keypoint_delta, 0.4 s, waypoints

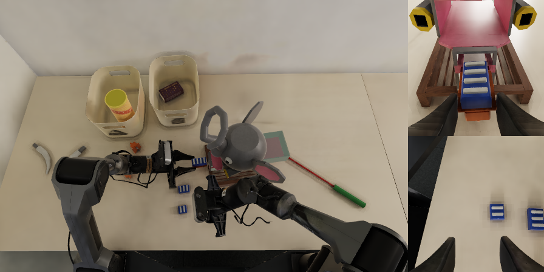R -18 779 124, -56 82 -9, -15 1 99, 37. L -55 841 289, 93 34 14, 15 1 -99, 33. Camera 915, -1 91 42, 100 1 0

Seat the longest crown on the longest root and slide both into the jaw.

R500500501501500494500501503 L508500502498501507500501494
